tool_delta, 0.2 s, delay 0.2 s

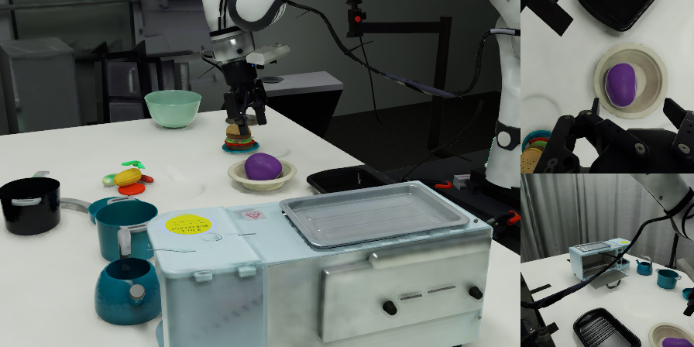R -13 454 1449, 25 96 -12, -45 0 -89, 88. Camera 578, 0 36 93, 100 0 0

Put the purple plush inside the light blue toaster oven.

R499499538500500499500
